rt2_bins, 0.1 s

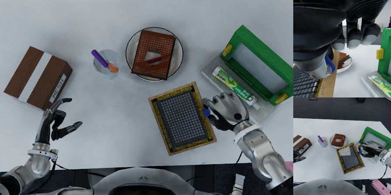R 233 -156 169, 9 38 -92, -89 -39 -25, 16, tips 7 -78 135, 6 -107 134, 13 -74 87, 27 -78 83, 40 -81 75. L 224 196 125, 45 -85 -26, 89 44 11, 57, tips -9 60 136, -10 133 133, 5 79 82, 19 82 79, 34 82 75. Camera 61 -6 947, 25 1 -97, 4 -100 0

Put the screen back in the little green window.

0 131 126 134 114 117 136 255 128 128 128 128 128 128 128 128 128 128 128 128 128 128 128 128 128 128 128 128 128 76 128 128 128 128 128 128 128 128 128 128 128 128 128 128 128
